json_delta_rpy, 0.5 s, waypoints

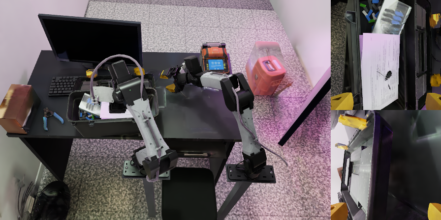R 444 163 98, 19 86 -47, -23 -43 -87, 65. L 147 350 332, 41 47 -78, 87 7 49, 59. Camera -464 132 1143, 57 2 -82, 4 -100 0

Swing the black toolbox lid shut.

{"right": {"position": {"x": 13.7, "y": 22.5, "z": -5.6}, "rotation": {"roll": 1.2, "pitch": -1.2, "yaw": -1.6}}, "left": {"position": {"x": -1.5, "y": 1.0, "z": -0.4}, "rotation": {"roll": 0.4, "pitch": 0.7, "yaw": -0.4}, "grip": 0.64}}
